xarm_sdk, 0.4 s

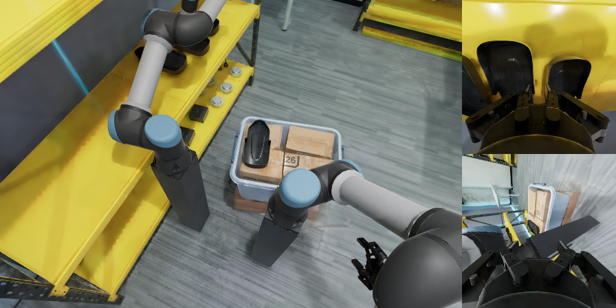R -59 -501 139, 61 56 -56, -53 -24 -81, 85. L 635 572 113, -7 29 -95, -100 0 7, 32. Camera -393 -201 1076, 45 21 -87, 43 -90 0
right.set_servo_cartesian([-58.7, -501.1, 138.8, -124.8, 8.7, -53.4])
right.set_gripper_position(850)
left.set_servo_cartesian([635.0, 571.8, 113.1, 175.6, 16.8, -91.4])
left.set_gripper_position(322)

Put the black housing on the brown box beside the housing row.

right.set_servo_cartesian([-58.6, -501.0, 138.9, -124.8, 8.8, -53.3])
left.set_servo_cartesian([592.7, 406.3, 110.0, 163.4, 11.2, -109.9])
left.set_gripper_position(324)
